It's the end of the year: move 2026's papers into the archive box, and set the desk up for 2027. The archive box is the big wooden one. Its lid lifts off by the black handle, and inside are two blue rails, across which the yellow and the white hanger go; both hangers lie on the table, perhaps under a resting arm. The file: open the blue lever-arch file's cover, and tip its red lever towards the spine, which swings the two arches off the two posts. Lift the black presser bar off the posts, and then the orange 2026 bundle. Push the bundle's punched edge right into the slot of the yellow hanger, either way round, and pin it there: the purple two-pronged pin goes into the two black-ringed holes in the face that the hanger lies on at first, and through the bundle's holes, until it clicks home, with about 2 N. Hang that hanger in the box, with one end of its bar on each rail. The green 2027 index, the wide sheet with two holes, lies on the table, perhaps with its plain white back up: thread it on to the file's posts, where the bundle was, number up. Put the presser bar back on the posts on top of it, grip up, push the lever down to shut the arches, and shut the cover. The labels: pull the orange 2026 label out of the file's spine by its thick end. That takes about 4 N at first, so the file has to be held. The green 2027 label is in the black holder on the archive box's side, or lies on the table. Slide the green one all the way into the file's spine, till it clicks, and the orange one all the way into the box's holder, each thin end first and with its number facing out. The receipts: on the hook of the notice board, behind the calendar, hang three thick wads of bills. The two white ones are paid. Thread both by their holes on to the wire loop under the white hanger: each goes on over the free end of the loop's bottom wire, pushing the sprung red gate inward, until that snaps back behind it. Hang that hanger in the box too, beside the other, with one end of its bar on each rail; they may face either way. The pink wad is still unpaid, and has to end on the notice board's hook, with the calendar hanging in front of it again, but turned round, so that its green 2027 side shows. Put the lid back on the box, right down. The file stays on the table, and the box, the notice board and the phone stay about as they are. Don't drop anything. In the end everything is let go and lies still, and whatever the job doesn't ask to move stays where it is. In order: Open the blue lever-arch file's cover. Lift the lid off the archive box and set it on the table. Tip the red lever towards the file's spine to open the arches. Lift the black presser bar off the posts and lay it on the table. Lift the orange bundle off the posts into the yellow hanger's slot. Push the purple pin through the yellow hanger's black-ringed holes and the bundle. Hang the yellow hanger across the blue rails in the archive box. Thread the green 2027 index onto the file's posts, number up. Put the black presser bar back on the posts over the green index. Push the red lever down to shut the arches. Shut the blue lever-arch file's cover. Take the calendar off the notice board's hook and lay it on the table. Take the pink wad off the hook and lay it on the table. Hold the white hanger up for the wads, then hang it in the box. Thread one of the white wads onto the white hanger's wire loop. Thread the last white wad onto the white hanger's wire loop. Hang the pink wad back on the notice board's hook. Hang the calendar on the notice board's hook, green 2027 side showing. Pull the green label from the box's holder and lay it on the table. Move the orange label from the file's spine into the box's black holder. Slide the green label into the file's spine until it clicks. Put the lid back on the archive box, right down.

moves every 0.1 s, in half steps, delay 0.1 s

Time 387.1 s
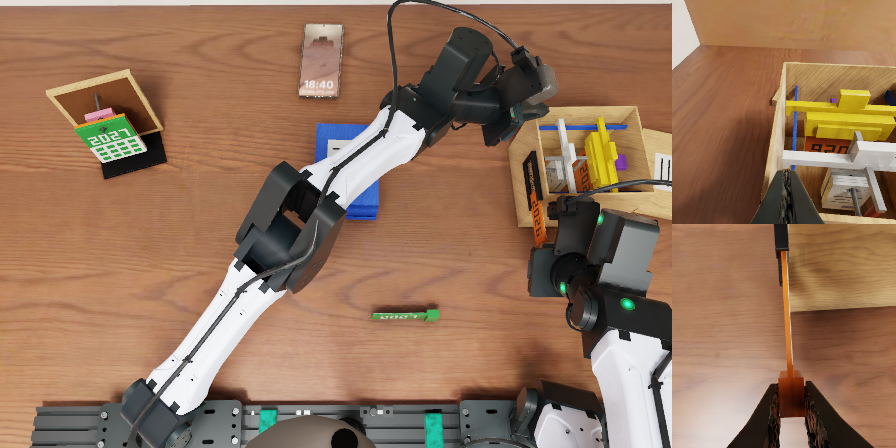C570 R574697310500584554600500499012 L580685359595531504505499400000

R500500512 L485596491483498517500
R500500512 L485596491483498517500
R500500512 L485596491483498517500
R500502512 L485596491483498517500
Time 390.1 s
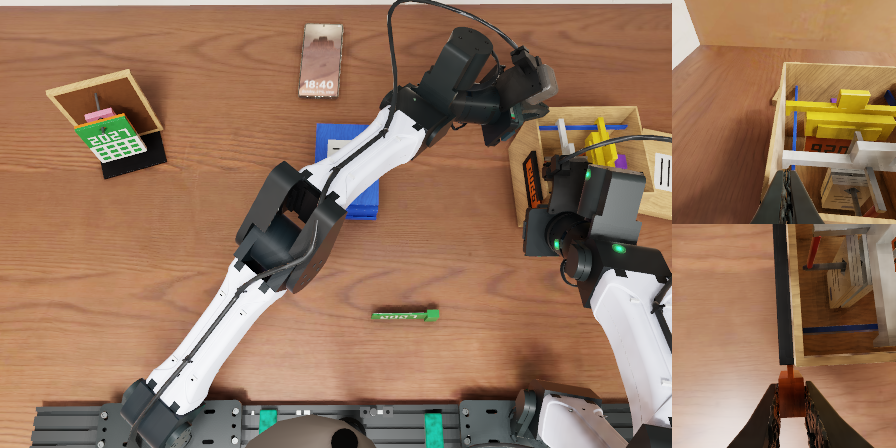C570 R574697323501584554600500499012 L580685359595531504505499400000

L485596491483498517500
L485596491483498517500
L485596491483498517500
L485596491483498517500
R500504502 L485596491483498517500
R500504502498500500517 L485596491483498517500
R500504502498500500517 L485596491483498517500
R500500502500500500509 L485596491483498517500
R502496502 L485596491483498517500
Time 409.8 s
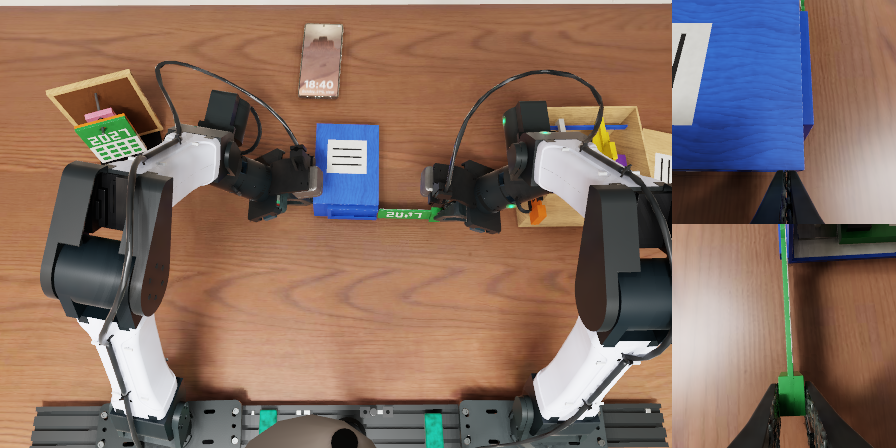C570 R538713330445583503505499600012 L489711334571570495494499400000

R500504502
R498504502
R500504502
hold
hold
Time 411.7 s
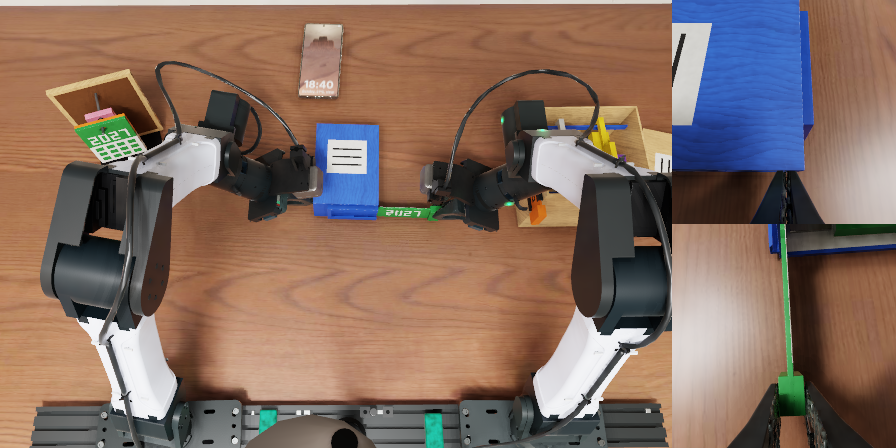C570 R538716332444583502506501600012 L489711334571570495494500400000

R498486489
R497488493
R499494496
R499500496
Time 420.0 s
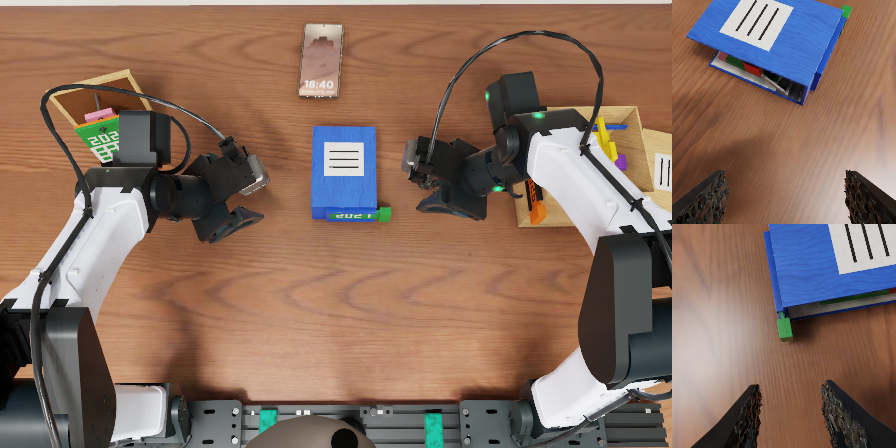C570 R530696330444583506515503599033 L469692328562574525539499408060

R575430523503532492500 L471506465481464503500
R583428528508534491500 L469500467483462503500
R585434526508534491500 L467502466483460503500
R580442521506532491500 L467506468484462501500
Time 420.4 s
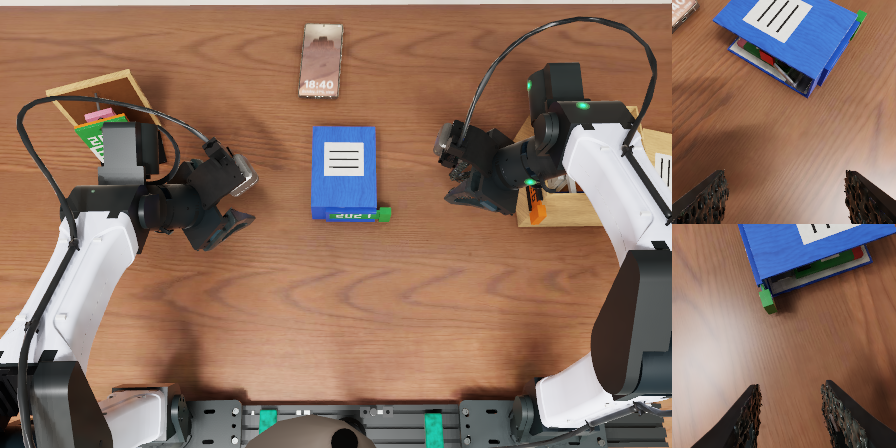C570 R541689332447584512531506595033 L465688326557575534553498415060

R582446520504534490500 L467506468482460501500
R586446518502536490500 L467506468482458501500
R582448518504534490500 L468508470484460501500
R584456518502534490500 L465496478488460502500
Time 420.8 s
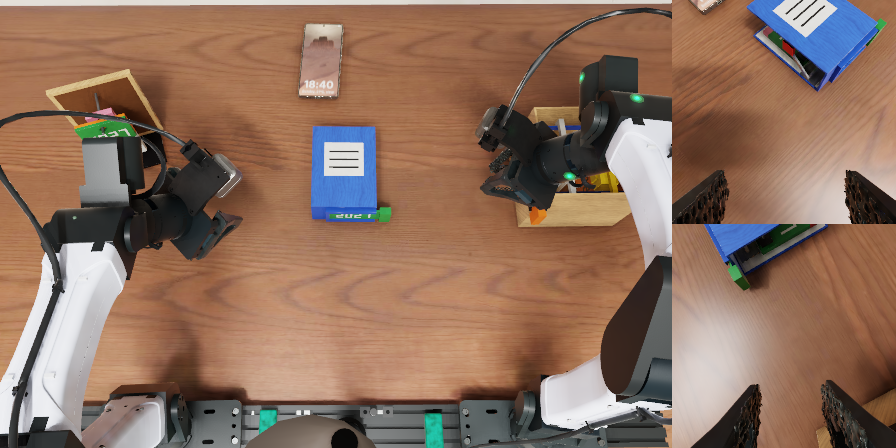C570 R554685333452586518548509587033 L460683323549576542567497426060

R588464517498536489500 L462486484489458502500
R583468516496532489500 L465482488491462503500
R585470516496534489500 L469480489494464501500
R589474515493536491500 L471476489494464499500
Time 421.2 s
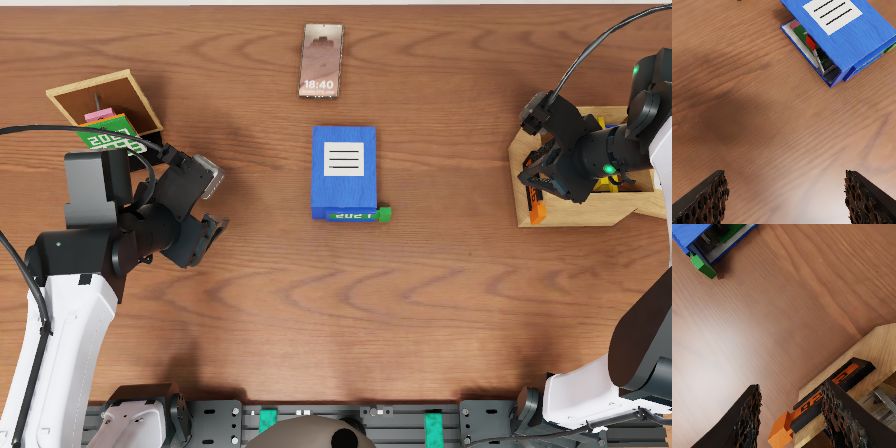C570 R567681335458587524563509578033 L456678320540577549579497439060

R585476512493534491500 L473476490494468499500
R587476512493534491500 L480486497496476499500
R589476513493536491500 L485498504496484499500
R585478512495534491500 L491506505494490501500
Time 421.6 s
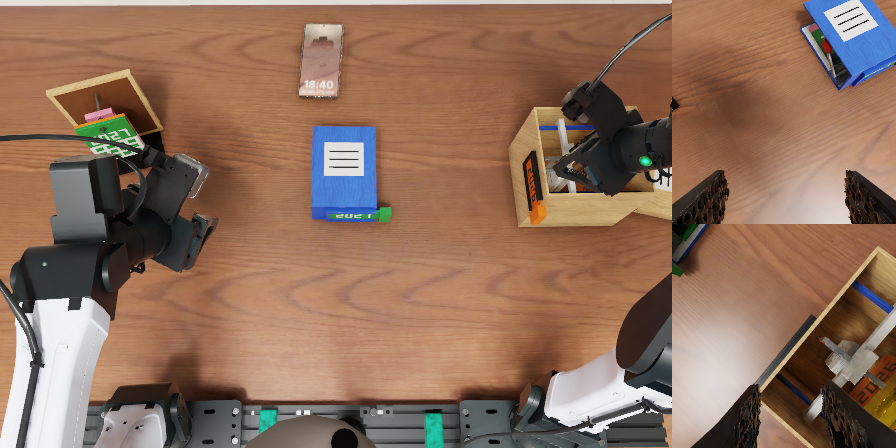C570 R580678336464589527575511565033 L453674318534577553586496449060

R587478510493536491500 L493508503494494501500
R590478509491536490500 L495508503496494501500
R586480508493534491500 L495508503496496499500
R590484509494536489500 L497508504
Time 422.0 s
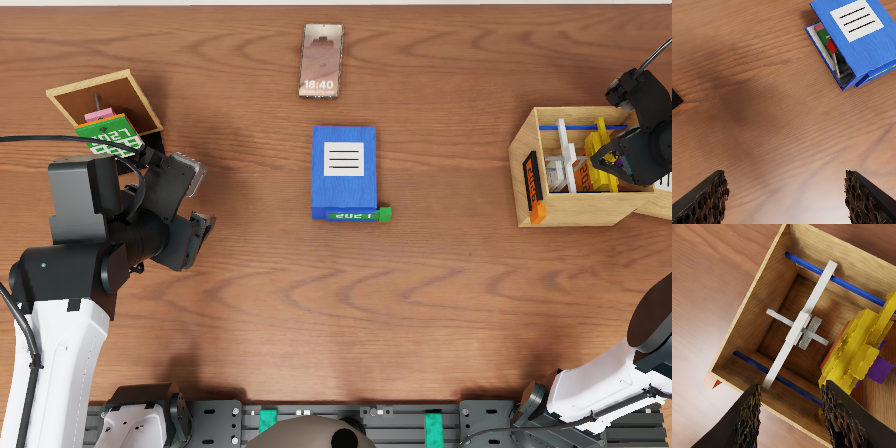C570 R593676337471591530586511550033 L452674318533578554588496452060

R592484507491538490500 L499506504
R586486506491536490500 L500504502
R590490505491536490500
R592492505491538490500
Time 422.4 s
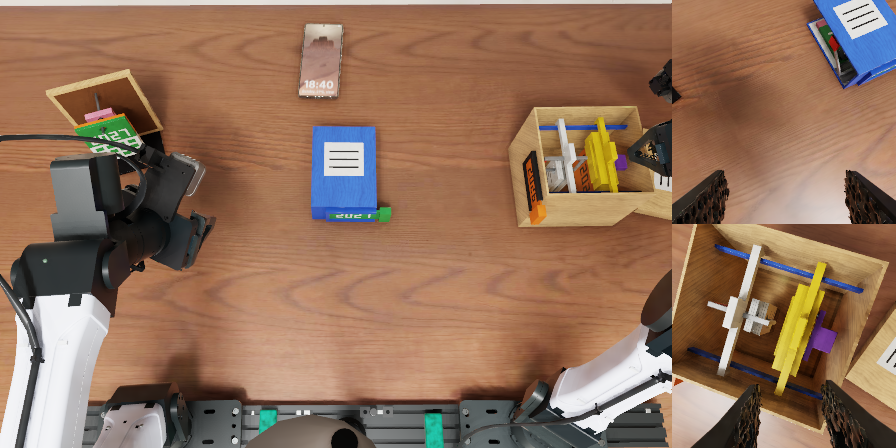C570 R606676339478592531593511534033 L452675318533579552588495453060

R586492504491536490500
R588498504491536490500
R592502505493538491500
R592504505494538489500
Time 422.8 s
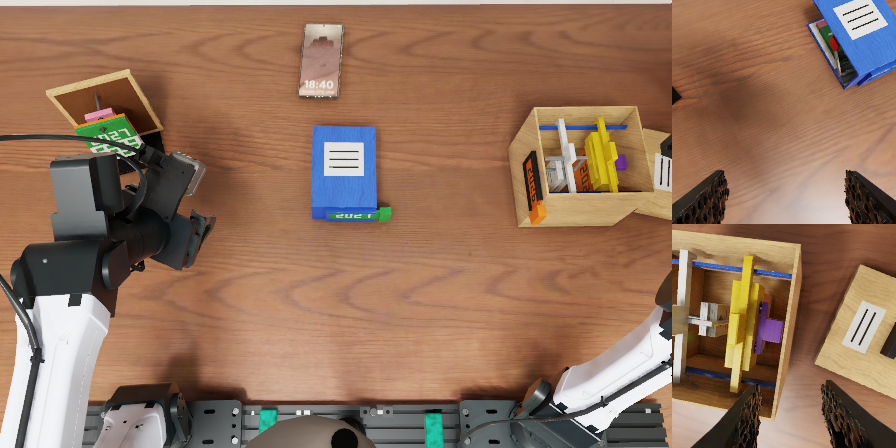C570 R618676340486594531598509517033 L452675318533579553588495453060

R595514503494538489500
R594520507494538489500
R592524505491538490500
R579542499489534492500
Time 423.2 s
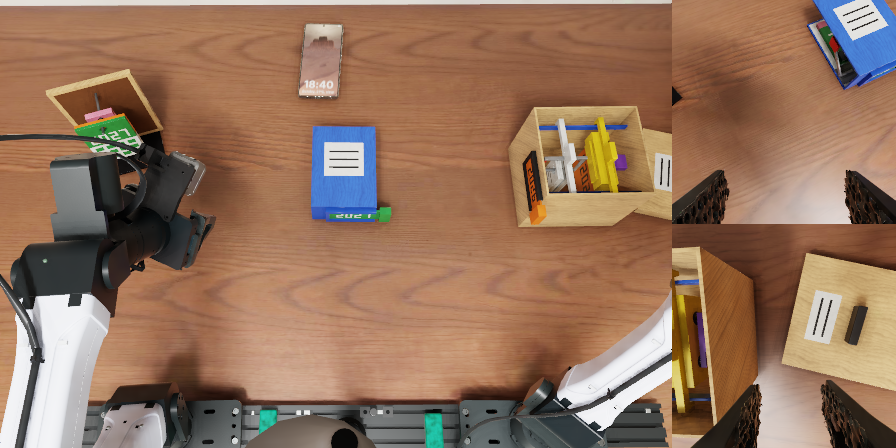C570 R631681341493595530600508499033 L452675318533578553588495453060

R568554495491530492500
R559564489489528494500
R541558484488522498500
R539568484488520498500
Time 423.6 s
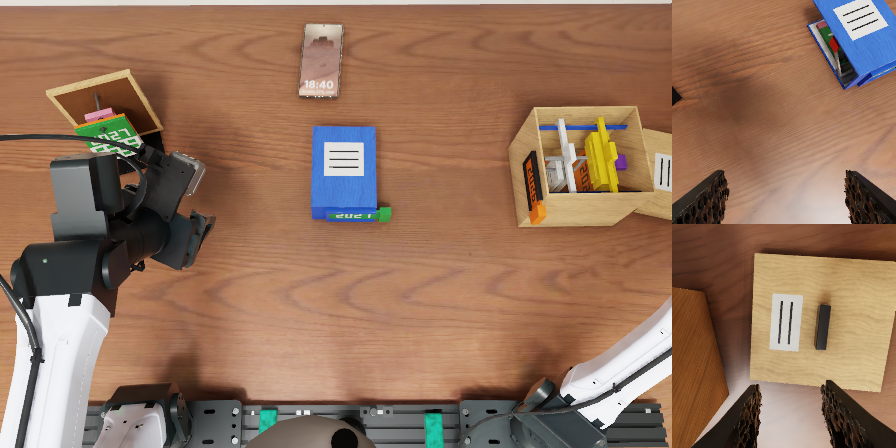C570 R641689342499596528599505486033 L452675318533578553588495453060

R540566488490520496500
R538564488490518496500
R535558485490518496500
R527540486492514497500
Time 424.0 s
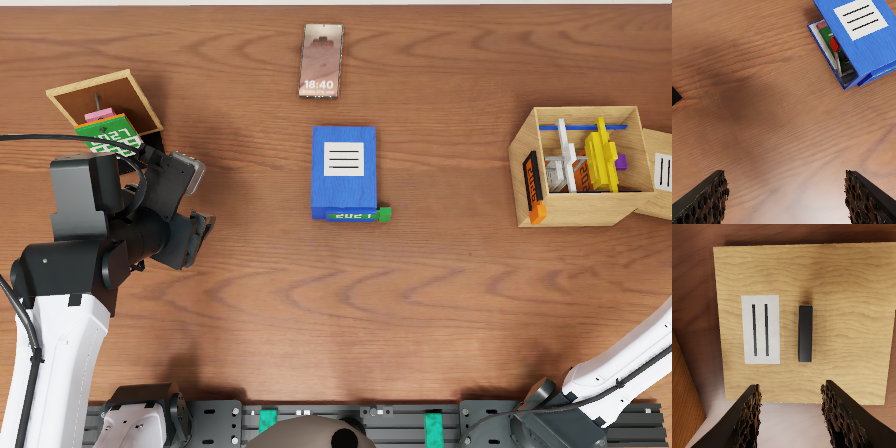C570 R646700342501597526598505479033 L452675318533578553588495453060

R518522487492510497500
R514510490494508497500
R506510499495504495500
R501510506495500495500
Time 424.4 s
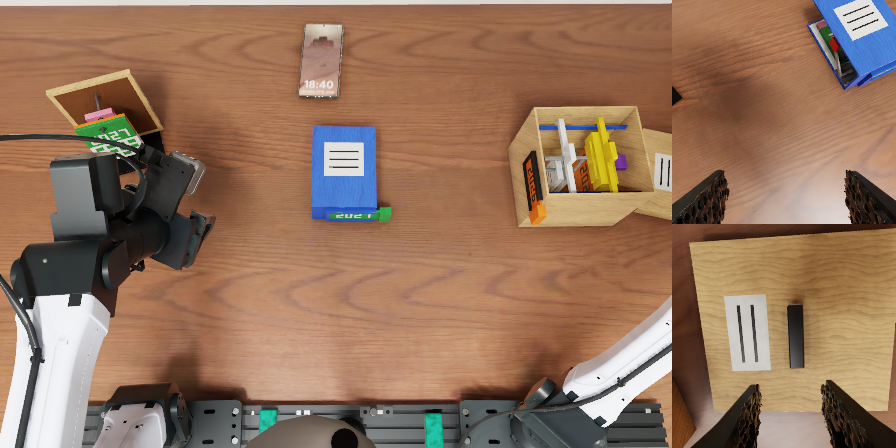C570 R647703341502597525597504476033 L452675318533578553588495453060

R499512506494500497500
R503516505495500495500
R507516509495500493500
R507514509495500493500
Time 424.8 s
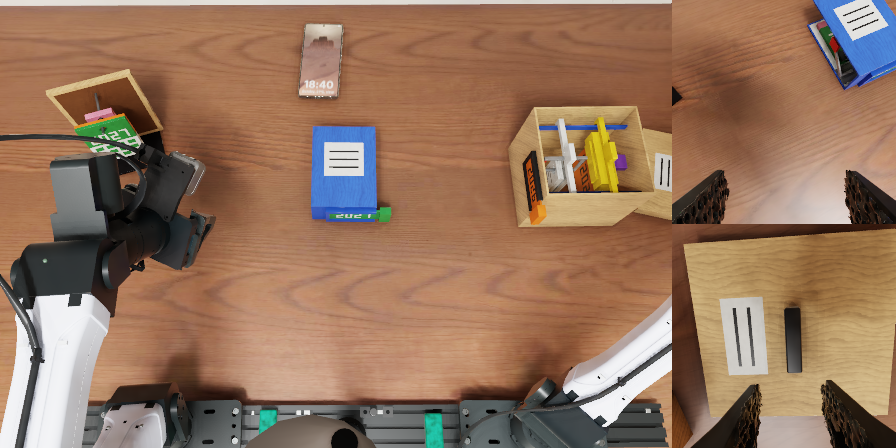C570 R648704342503597525597504475033 L452675318533578553588495453060

R505518509495500495500
R506518511495500493500
R508518513495500491500
R504512511495502493500
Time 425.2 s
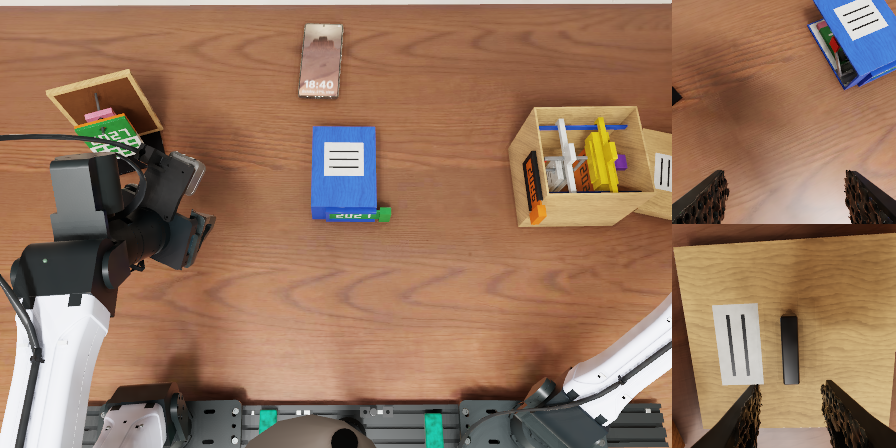C570 R649706343504597525597503476033 L452675318533578553588495453060

R503508507495502495500
R504504503497502495500
R504502503497502495500
R504502503497502495500
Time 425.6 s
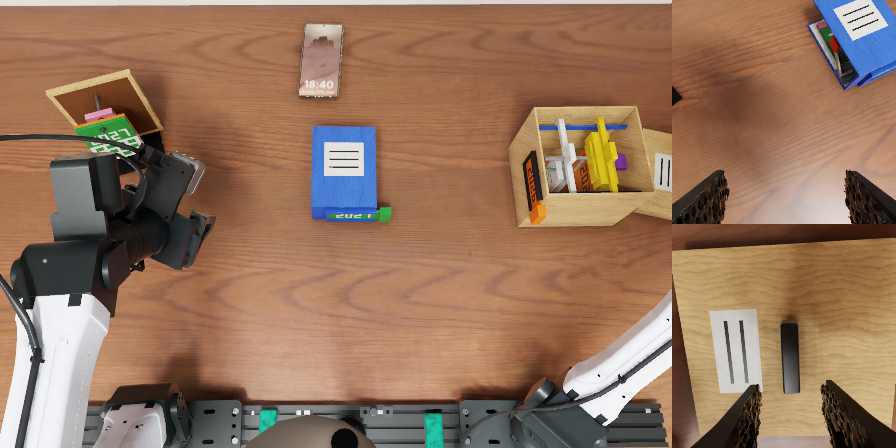C570 R649707344504597525597502476033 L452675318533578553588495453060

R502502502497502495500
hold
hold
R501514504
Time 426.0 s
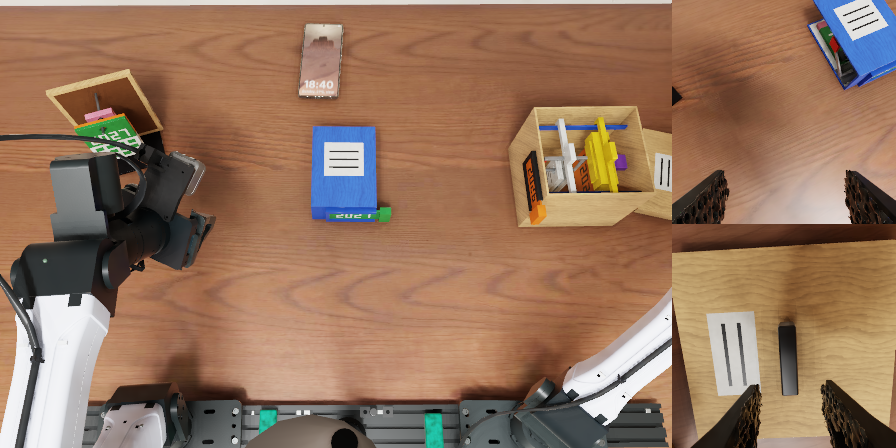C570 R649707344506597524597500475033 L452675318533578553588495453060

R505522507
R503528507
R499528504
R499522506
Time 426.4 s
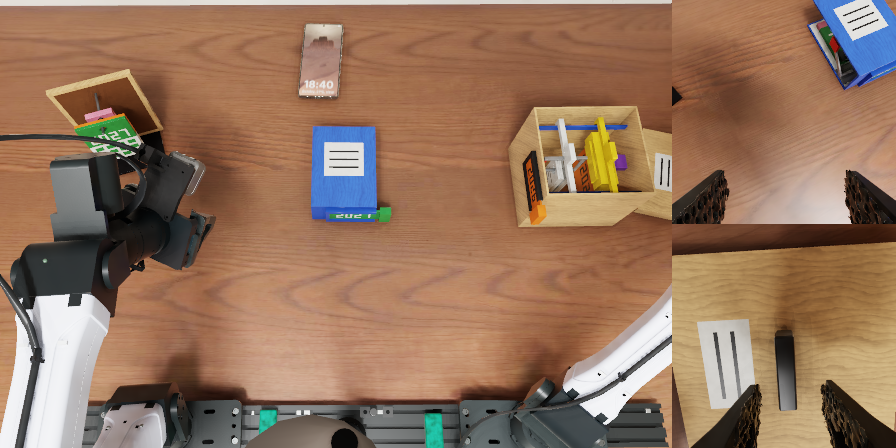C570 R650710345507597524597499475033 L452675318533578553588495453060

R499518506
R498516502
R498518502
R498520502
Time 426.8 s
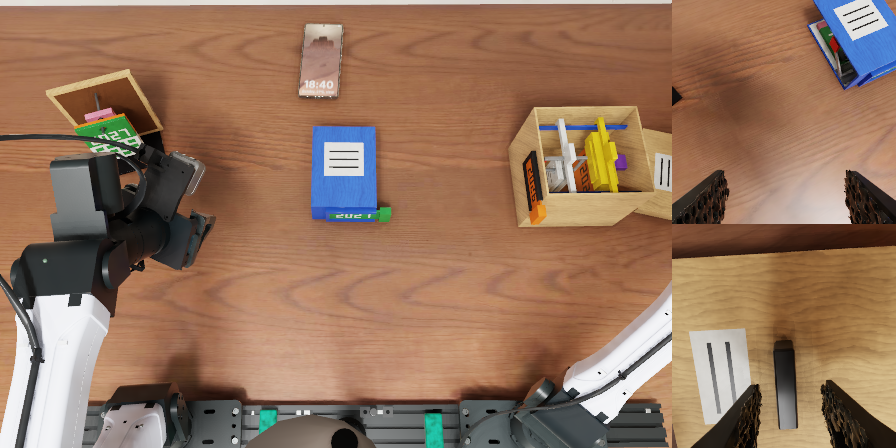C570 R650713346507597524597499475033 L452675318533578553588495453060

R496518501
R494514499
R494508497
R496506497
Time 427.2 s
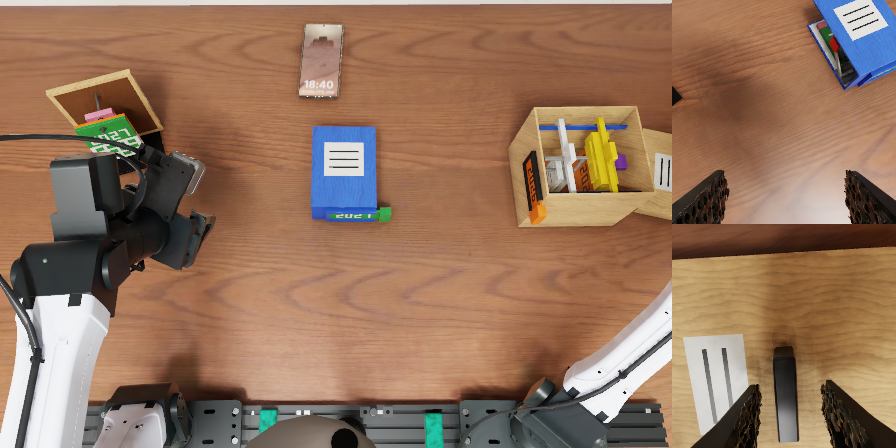C570 R650714347507597524597499475033 L452675318533578553588495453060

R496506497
R496506497
R496506497
R498504498
hold
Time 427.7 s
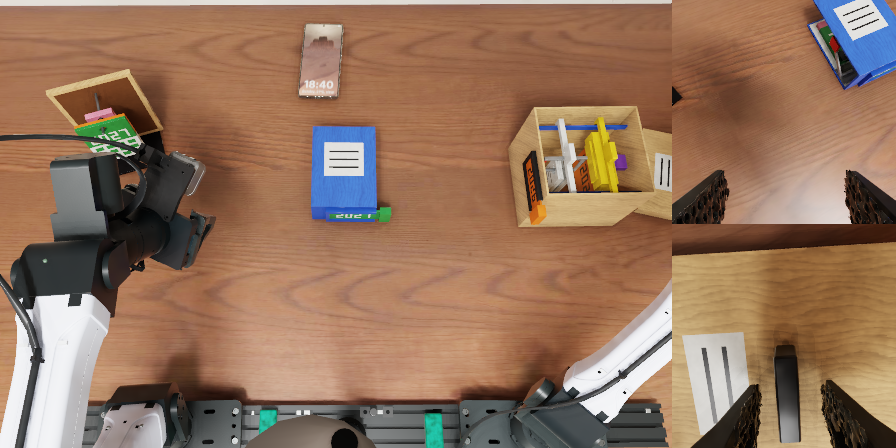C570 R650715346507597523597499475033 L452675318533579553588495453060

hold
R500500500500500500467
R500500500500500500467
R500500500500500500489
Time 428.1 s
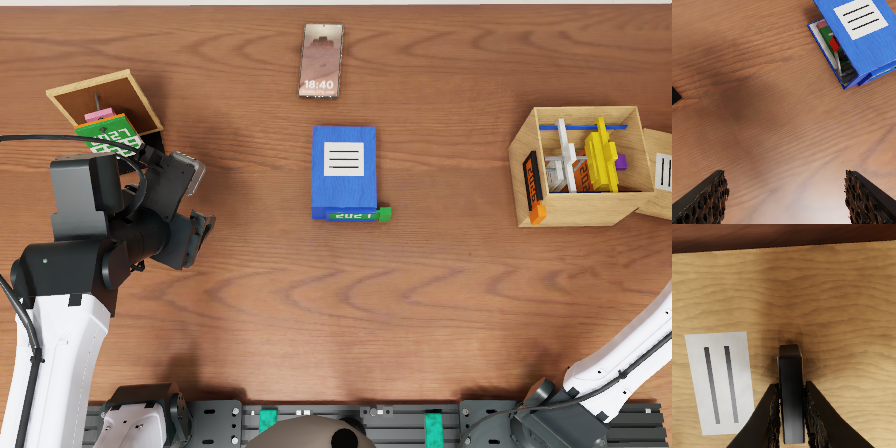C570 R650715346507597523597499475012 L452675318533579553588495453060

R500500500500500498489
R500500500500500500489
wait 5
R505466507503500494490
R512430516508500491490
R512402512508500491490
R514374511510500489490
R520336503514498488490
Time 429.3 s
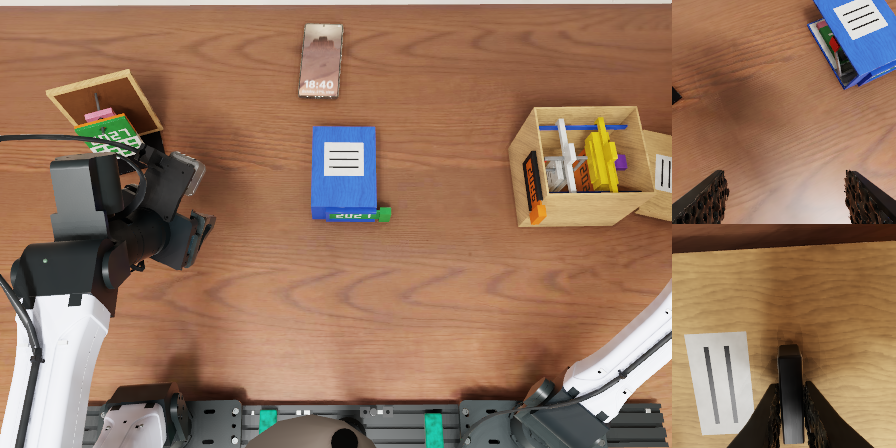C570 R649713345505598521597501475012 L452675318533579553588495453060

R521352506516498486490
R525328498523494486490
R508318487520492489490
R510346489518494491490
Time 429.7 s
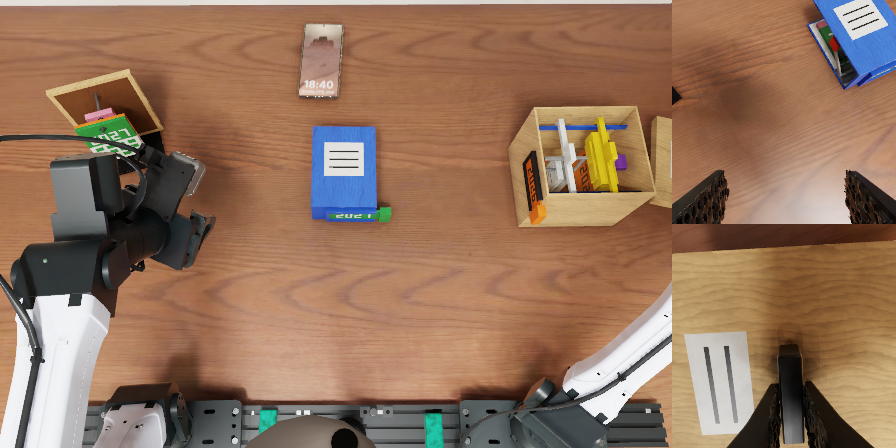C570 R648699343503598520597502476012 L452675318533579553588495453060

R505336495520492487490
R464338500518486491490
R429332502515482494490
R450360510520486491490
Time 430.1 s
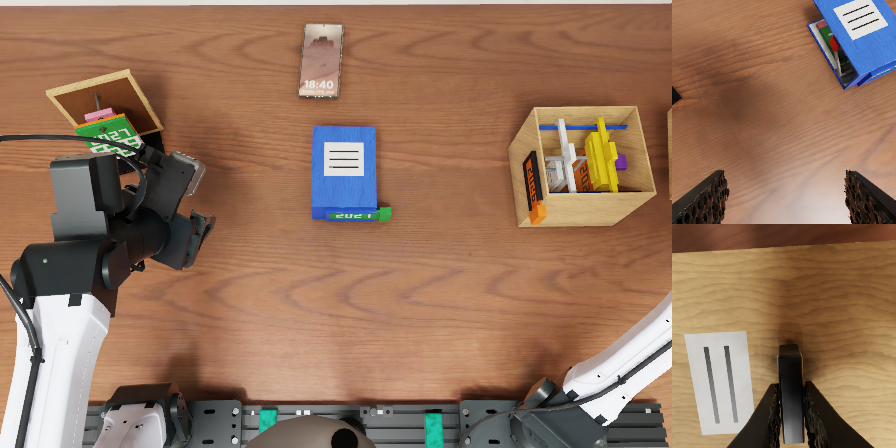C570 R644684339501598519598504478012 L452675318533579553588495453060

R441388515520486491490
R427418500512488498490
R411434487505490505490
R423442489505492505490
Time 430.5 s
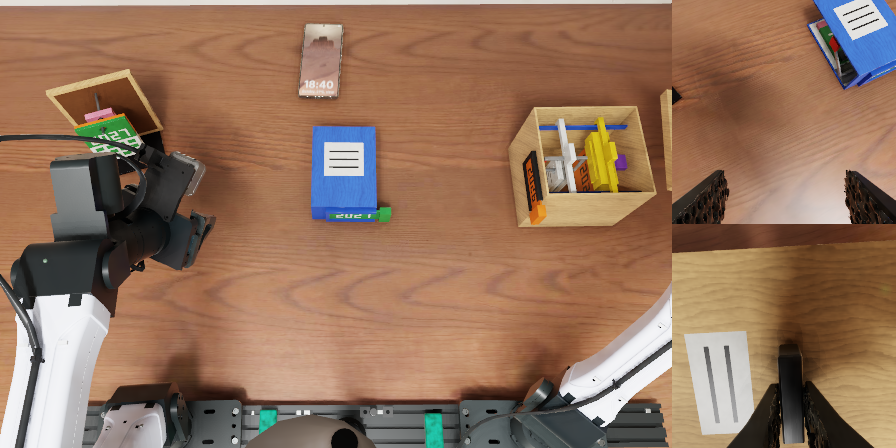C570 R635673340500598521599503484012 L452675318533579553588495453060

R422446495510492502490
R416448494510490502490
R407444499512490500490
R405448509512490498490
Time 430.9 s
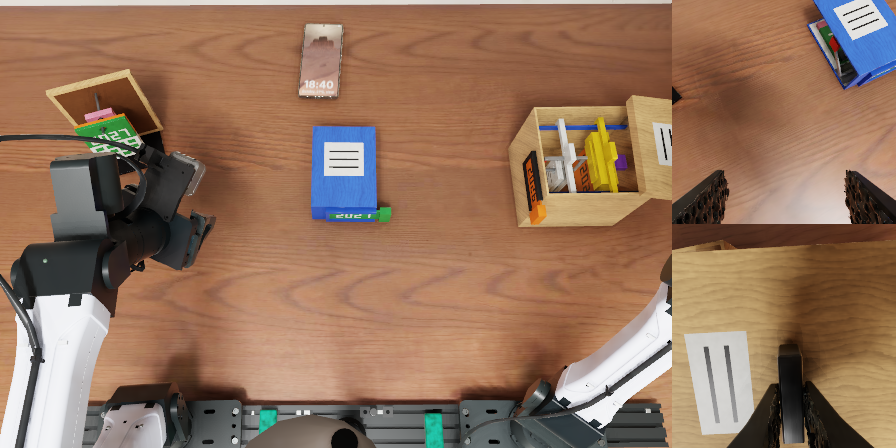C570 R623672339495598518599506490012 L452675318533579553588495453060

R405458513511492498490
R413468512507492497490
R427486524504496499490
R446496532504500499490
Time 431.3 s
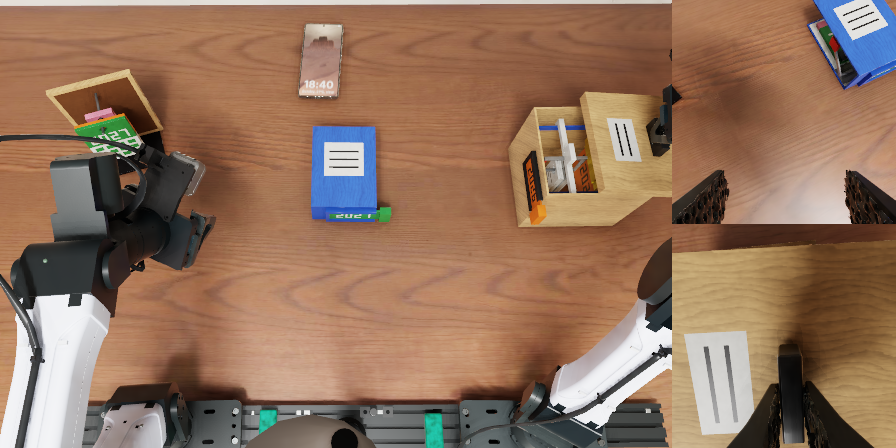C570 R607671341493598518600507498012 L452675318533579553588495453060

R460502534
R469508527502504500490
R476510520
R488516512498502500490
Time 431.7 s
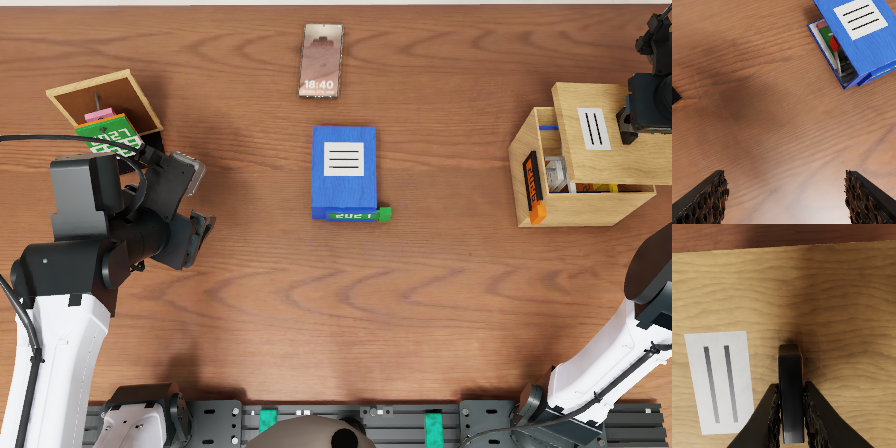C570 R600673347493598519600507499012 L452675318533579553588495453060

R493518507
R498516502501500496490
R498512502
R498506500
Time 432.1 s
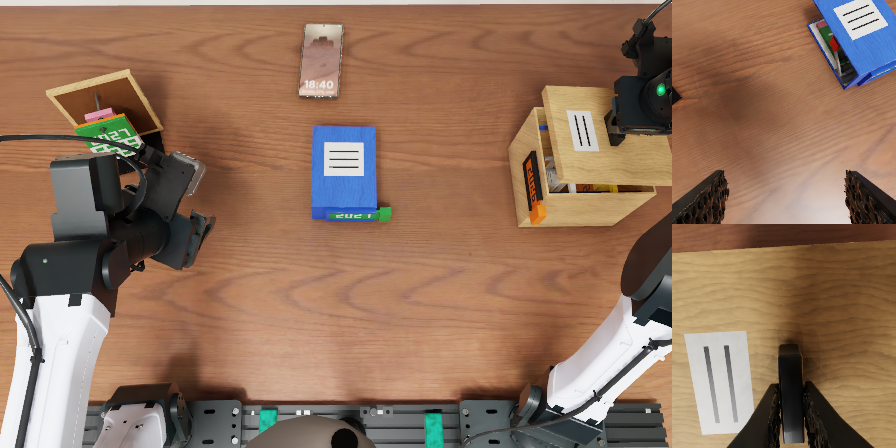C570 R598678348493598517600507499012 L452675318533579553588495453060

R500500500
R500498500503500496490
R500496500
R500496500
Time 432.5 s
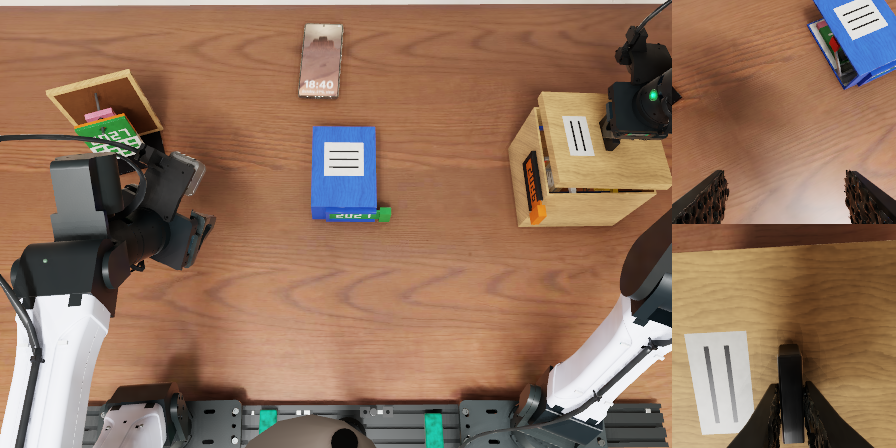C570 R598681348494598517600507499012 L452675318533579553588495453060

R500496500
R500494500
R500494500
R500494500
R500496500
R500494500
R500496500
R493496493
R490496488
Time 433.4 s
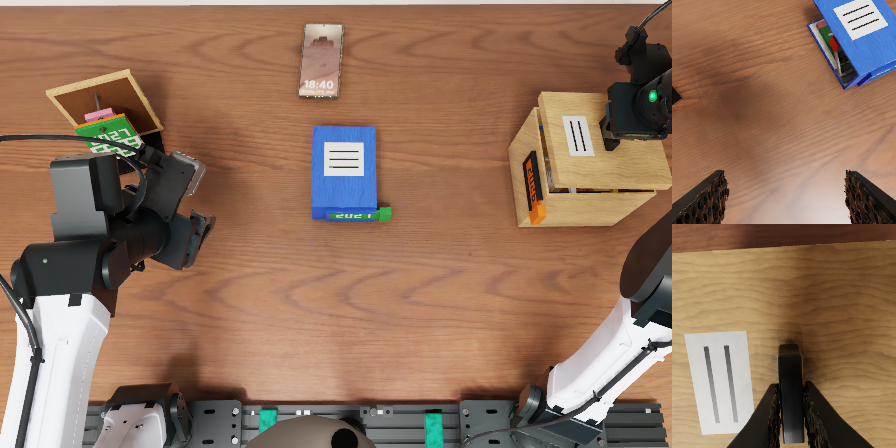C570 R598681348494598517600506499012 L452675318533579553588495453060

R486496486
R483498483498500500490
R479498478
R476498476
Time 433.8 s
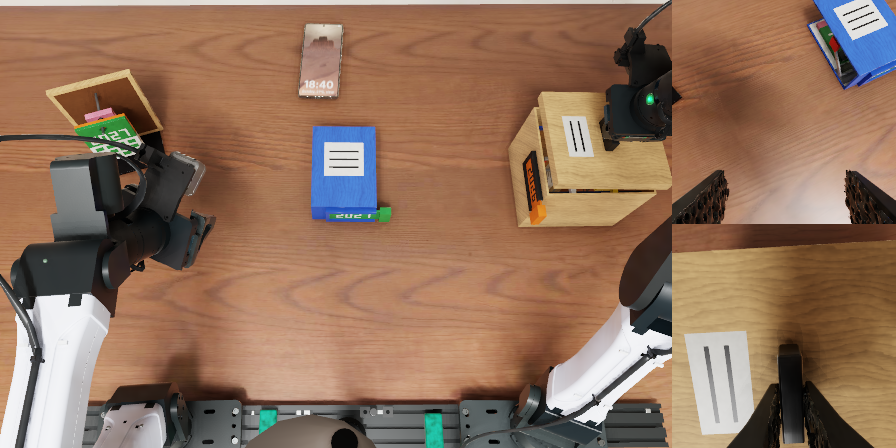C570 R598681348496598520600504499012 L452675318533579553588495453060

R474498475
R477498480
R481498483
R482498485
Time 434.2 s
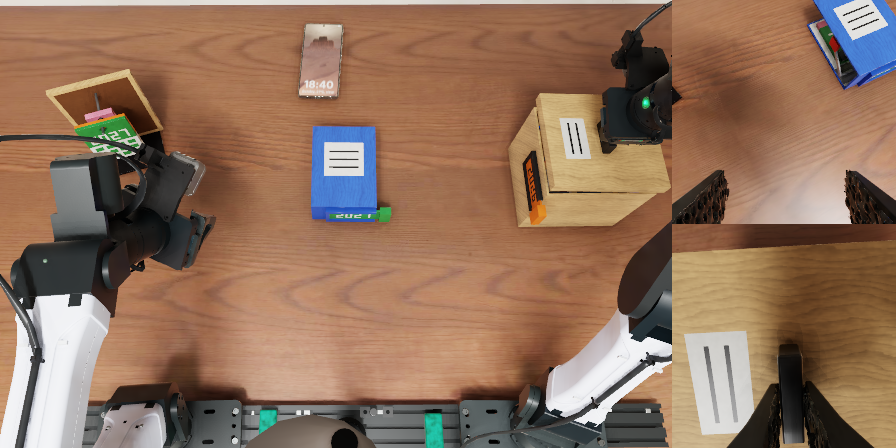C570 R597681347497598520600503498012 L452675318533579553588495453060

R482498485
R482498485
R482498485
R482498485
R482498485
R482504485498498500490
R482510485
R483514483498498498490
R483520483498498498490
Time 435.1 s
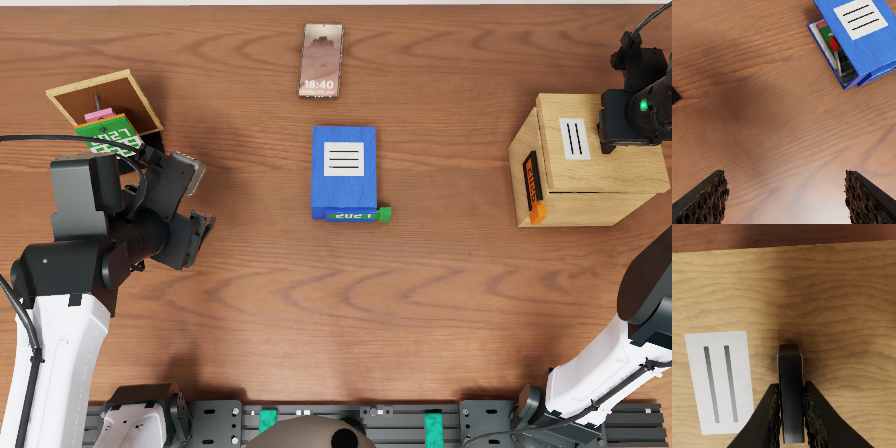C570 R597681347499598522600501498012 L452675318533579553588495453060

R483524483501498496490
R483528483499498496490
R483532481
R483536481489498502490
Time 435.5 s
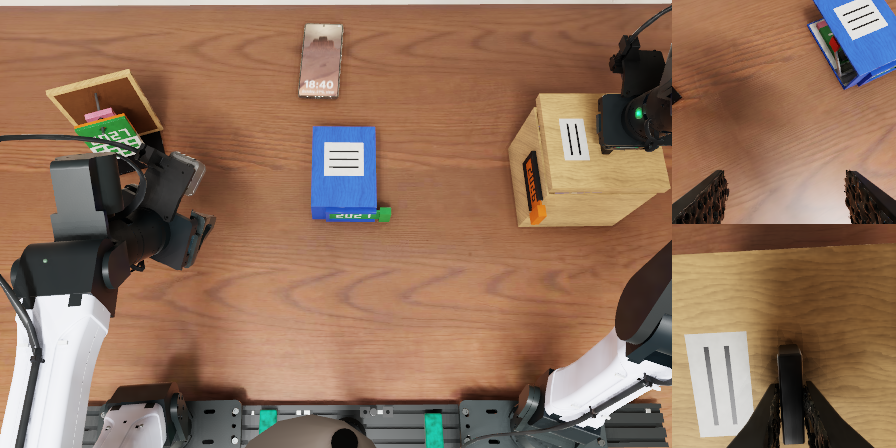C570 R597681347503596528600498498012 L452675318533579553588495453060

R483536483488498502490
R483536483487498504490
R483536483487498504490
R483536483487498504490
R483536481487498504490
R500500500500500500490
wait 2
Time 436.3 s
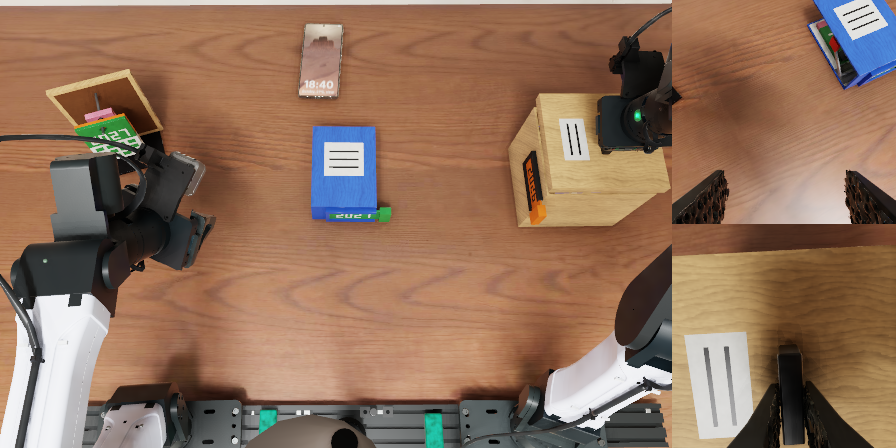C570 R597681347503596529600497498012 L452675318533579553588495453060

hold
R501482504502500498490
R503464509
R509446508
R517428509500502498490
R518438515499500506490
R519460519498498514490
